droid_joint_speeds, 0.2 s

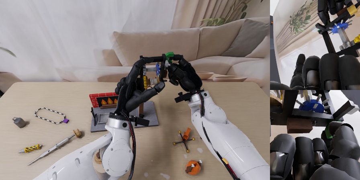R joints -63 -72 67 -55 43 -41 23, 580 -130 339, -5 65 76, -100 -9 1, 8, tips -2 -142 196, 12 -155 195, -4 -123 119, -5 -129 104, 21 -117 97. L joints 65 -70 -26 -90 11 -4 56, 470 -69 363, 15 -87 46, 92 29 25, 67, tips -42 116 205, -17 195 203, -4 127 108, 4 136 94, 15 128 80. Camera 161 -10 622, 70 1 -72, 0 -100 -1

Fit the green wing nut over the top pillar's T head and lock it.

[-0.01, -0.01, 0.02, 0.00, -0.01, 0.01, -0.01, 1.00, 0.000, 0.000, 0.000, 0.000, 0.000, 0.000, 0.000, 0.000, 0.000, 0.000, 0.000, 0.000, 0.000, 0.000, 0.000, 0.00, 0.00, 0.00, 0.00, 0.00, 0.00, 0.00, 0.26, 0.000, 0.000, 0.000, 0.000, 0.000, 0.000, 0.000, 0.000, 0.000, 0.000, 0.000, 0.000, 0.000, 0.000, 0.000]
